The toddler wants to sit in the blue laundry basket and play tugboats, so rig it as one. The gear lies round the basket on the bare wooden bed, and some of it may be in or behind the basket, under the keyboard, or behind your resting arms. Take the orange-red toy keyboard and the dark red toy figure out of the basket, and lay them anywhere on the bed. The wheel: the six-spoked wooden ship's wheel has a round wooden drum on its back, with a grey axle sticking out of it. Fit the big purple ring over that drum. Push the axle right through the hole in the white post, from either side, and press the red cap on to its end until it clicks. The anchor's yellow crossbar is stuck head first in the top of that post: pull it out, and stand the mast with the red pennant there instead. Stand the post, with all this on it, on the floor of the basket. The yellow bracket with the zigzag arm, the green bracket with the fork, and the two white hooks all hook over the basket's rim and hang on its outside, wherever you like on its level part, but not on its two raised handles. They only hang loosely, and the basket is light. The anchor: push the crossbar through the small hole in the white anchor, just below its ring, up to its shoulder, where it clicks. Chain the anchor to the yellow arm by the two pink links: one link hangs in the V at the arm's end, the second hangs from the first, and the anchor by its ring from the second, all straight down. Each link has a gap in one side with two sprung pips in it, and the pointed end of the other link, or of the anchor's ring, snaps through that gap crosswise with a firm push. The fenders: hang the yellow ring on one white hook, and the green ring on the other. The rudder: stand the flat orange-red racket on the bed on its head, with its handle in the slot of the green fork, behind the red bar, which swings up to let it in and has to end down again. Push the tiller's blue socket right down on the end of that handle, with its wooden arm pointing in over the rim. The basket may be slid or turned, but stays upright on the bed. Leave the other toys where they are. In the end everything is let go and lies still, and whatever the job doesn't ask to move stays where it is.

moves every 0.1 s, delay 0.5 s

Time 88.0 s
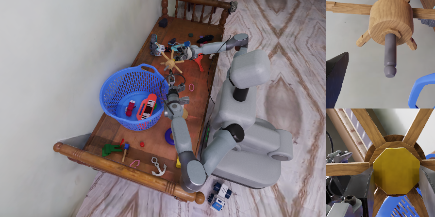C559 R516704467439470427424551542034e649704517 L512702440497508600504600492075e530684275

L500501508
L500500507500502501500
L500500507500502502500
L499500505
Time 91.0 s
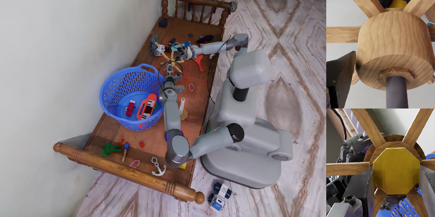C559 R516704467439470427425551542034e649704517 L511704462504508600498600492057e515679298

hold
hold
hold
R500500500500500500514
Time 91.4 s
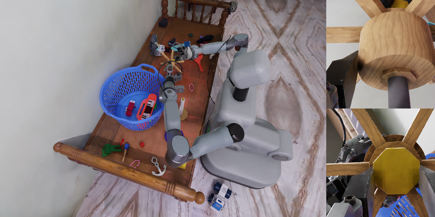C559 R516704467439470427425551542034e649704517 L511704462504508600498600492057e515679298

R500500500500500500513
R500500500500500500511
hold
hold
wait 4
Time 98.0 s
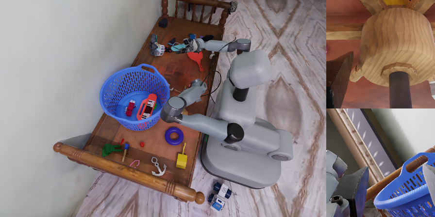C559 R530709494439469427424551542045e656713514 L545783456482587547407501462067e510680352

hold
R491500488505499500540 L502490494
R482500475511497499540 L505479488
R484498473511496499530 L506477489
R484499475511496499512 L506477489e498499485
R481500473513496499500 L506475486e497499482
R482499472512495499500 L508477488
R482499472512495499500 L505487493
R480500471513496498500 L501495498
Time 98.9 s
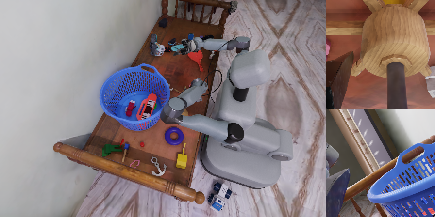C559 R525709487441479422424547545084e652708516 L546777452482587547408502462067e510678349

R482499472512496499500
R483499472512496499500 Le497508499
R480500471513496498500 Le496510499
R482499472512495499500 L502500500
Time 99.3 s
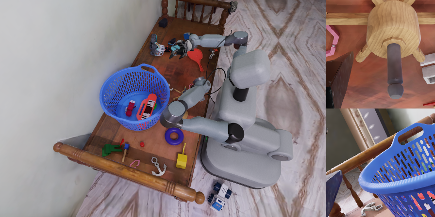C559 R517710477445495416422540548087e644698517 L548769448482587547407502462067e509677344

R482499473512495499500
R480501473513496498500
R482499474512496499500
R482499474512496499500e474479492 Le497509500
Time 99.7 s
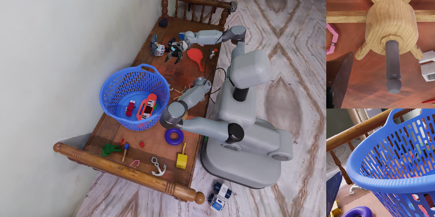C559 R509710465450512414421533551087e635687517 L548769448482587547407501462067e509678343

R480501473513496498500e471478490 Le497511500
R481499473512496499500
R481501474512496499500
R480503473513496499500
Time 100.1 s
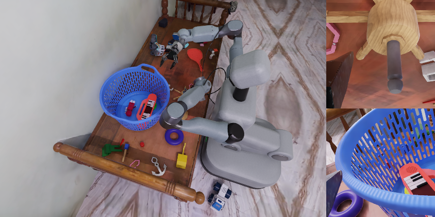C559 R501710454456528415418525551087e624675515 L548769448482587547407501462067e508680343

R482502475512496499500
R482506476512496498500
R480510476514496498500 Le498509500
R484508479512496499500 Le497510499
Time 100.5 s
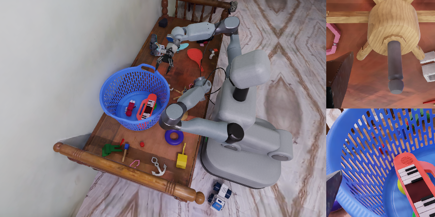C559 R492711442462546420415517550087e611664509 L548769448482587547407501462067e508682343

R485511481512496499500
R483518480514496498500
R486515480511496499500
R488519485510496499500
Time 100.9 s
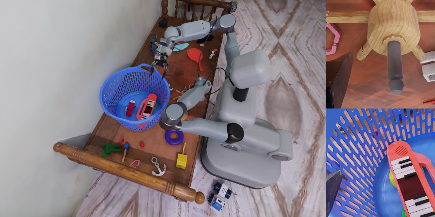C559 R486714433467560427413511548087e600656501 L548768448482587546407501462067e507682343

R488527487512496498500
R490527485512496498500 Le498508500
R492528489511497499500 Le498508500
R493532492510497499500
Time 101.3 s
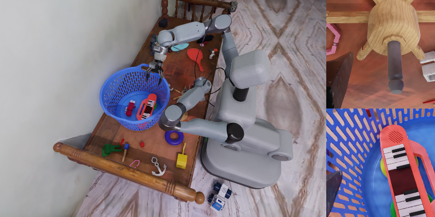C559 R480719425472573437410504544087e588650490 L548769448482587547407501462067e507684343

R495537492510497498500
R496524495507498498500
R497524496507498499500
R495530497508498499500
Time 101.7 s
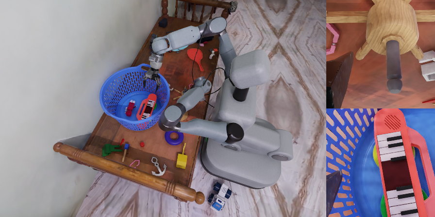C559 R476730420476583449408498540087e579648481 L548769448482587547407501462067e507685343

R499536494509497498500
R499526496506498499500
R499520497505498499500
R498520498506498499500
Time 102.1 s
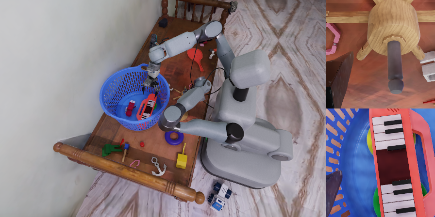C559 R474741418479589459407494536087e572648474 L548769448482587547407501462067e506686343

R498519496505498499500e488510495
R499515498503499499500e490510500
R499511496502499499500
R498509497
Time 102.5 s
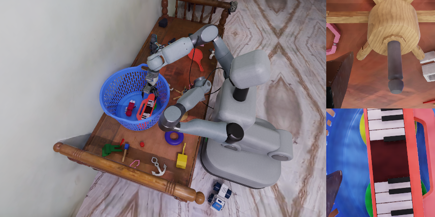C559 R473752417482593468406492532087e566650469 L548769448482587547407501462067e506686343

R499508497502499500500
R499508499
R500508498502499499500e495506500
R500509499
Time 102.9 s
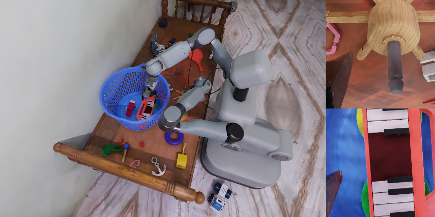C559 R473759416483595474405492530087e562652467 L548769448482587547407501462067e506686343

R500505496501500500500
R500502498 Le499505500
R501500497 Le499505500
R500499497
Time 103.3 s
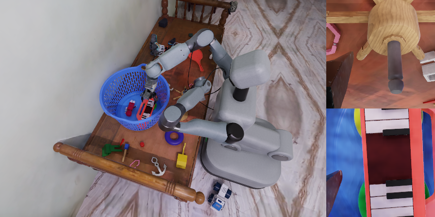C559 R472762416484596477405491529087e561653465 L548769448482587547407501462067e506686343

R500499498
R500499498
R500499498
hold
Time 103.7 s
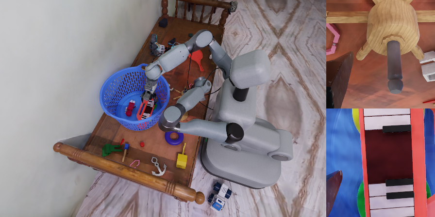C559 R472763415484596478405491529087e560654465 L548769448482587547407501462067e506687343

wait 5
R498513500499499496500
R496525501498499493500
R494531503499500494500
R494526503499500496500
R496522501499500497500e488523505
R497513502e493518508
